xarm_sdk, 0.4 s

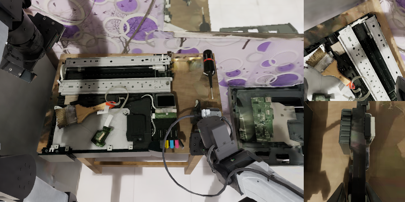R 243 -136 36, 62 14 -77, 7 -99 -13, 21. L 341 268 304, 33 18 -93, 87 -44 22, 96. Camera -6 -5 732, 47 2 -88, 1 -100 -2
right.set_servo_cartesian([243.3, -135.7, 35.6, -170.6, -38.6, -2.1])
right.set_gripper_position(182)
left.set_servo_cartesian([340.5, 267.6, 304.5, 166.4, -17.3, 67.4])
left.set_gripper_position(832)

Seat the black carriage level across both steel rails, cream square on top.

right.set_servo_cartesian([249.9, -130.7, 65.9, -168.4, -43.4, -3.0])
right.set_gripper_position(0)
left.set_servo_cartesian([340.5, 267.6, 304.5, 166.4, -17.3, 67.5])
left.set_gripper_position(831)
